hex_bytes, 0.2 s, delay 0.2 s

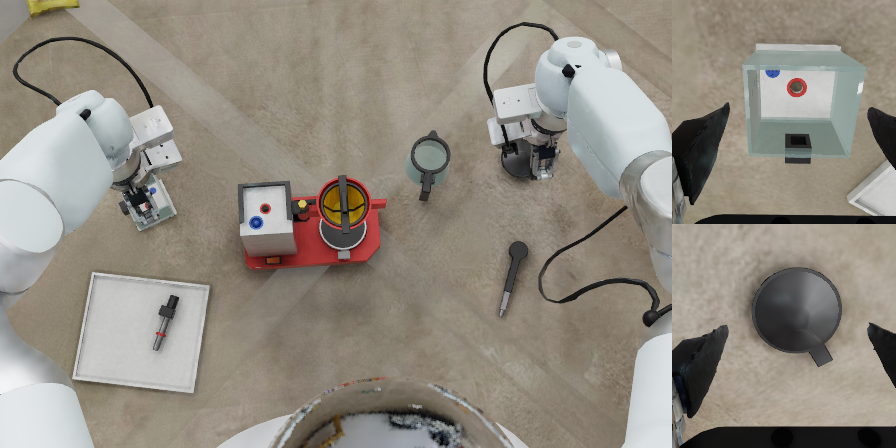R 306 1392 484, -1 100 0, -16 0 99, 86. L -304 1381 407, 0 100 1, 45 1 -89, 86. Camera 1435, 0 97 25, 100 0 0

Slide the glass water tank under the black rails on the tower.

8008008008008008001847F57F57FE800800800176
